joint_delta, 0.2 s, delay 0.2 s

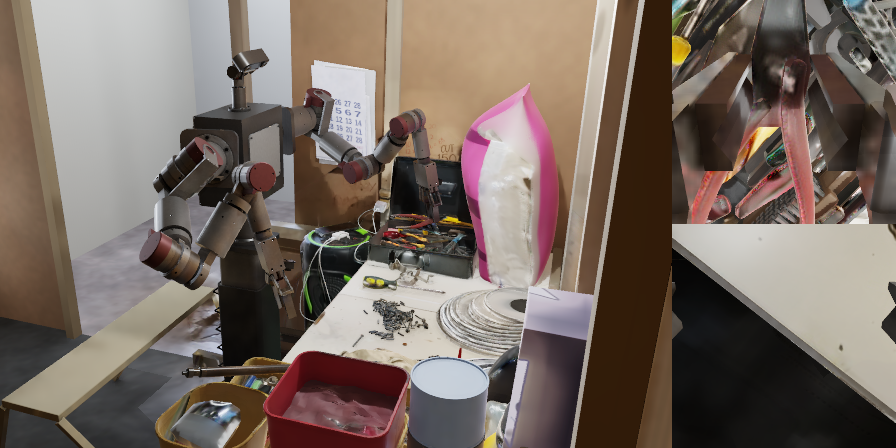R joints 135 -26 -88 -123 84 130 12, 310 -473 141, 29 -2 -96, 63 -75 20, 83. L joints 16 103 -82 -63 5 129 -71, 502 311 157, 18 11 -98, 68 -73 4, 25. Camera 902 -1736 881, -32 88 -34, 94 35 0

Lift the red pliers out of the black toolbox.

R502501500505499499495500 L459518503513492526485475
